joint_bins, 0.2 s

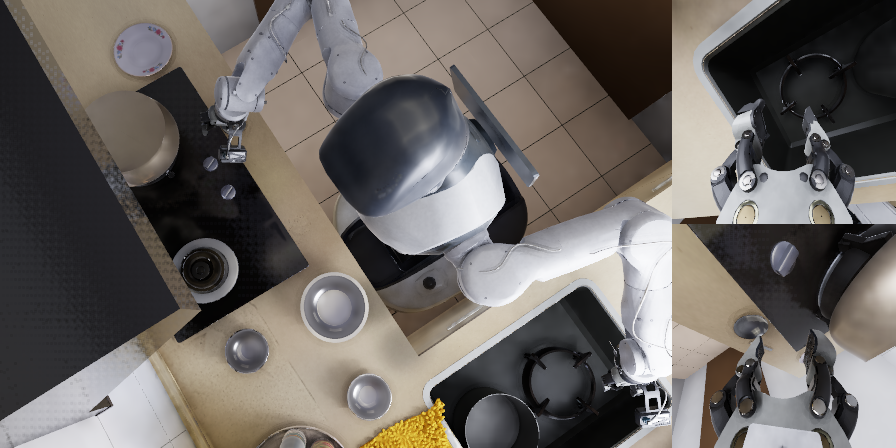R joints 21 20 -24 -135 -48 -31 72, 290 -459 298, 34 -27 -90, 83 -36 42, 58. L joints 0 77 33 -96 5 -5 -32, -220 676 246, 5 41 -91, 91 -40 -13, 49. Camera 299 158 1574, -11 -16 -98, -84 54 0

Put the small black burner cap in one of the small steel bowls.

128 105 125 145 148 137 126 123 128 128 128 128 128 128 128 106
